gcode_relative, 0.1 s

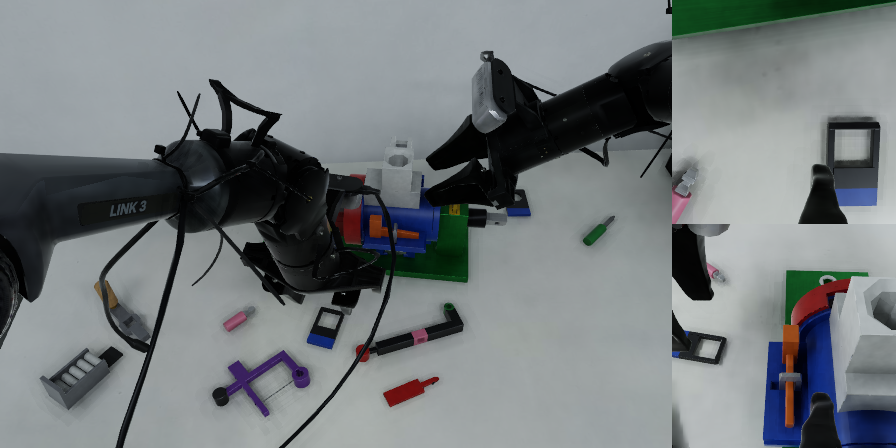R 460 -73 129, 13 81 -57, 99 -15 1, 51. L 354 58 57, 25 -9 -96, -31 -95 1, 48. Camera -12 20 547, 69 4 -72, 0 -100 -5

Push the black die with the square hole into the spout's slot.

T1 G91 G1 X0.0 Y0.0 Z0.0 A0.0 B0.0 C0.0 S52.0
T2 G91 G1 X1.8 Y-0.6 Z-7.5 A0.0 B-0.1 C-0.2 S47.3
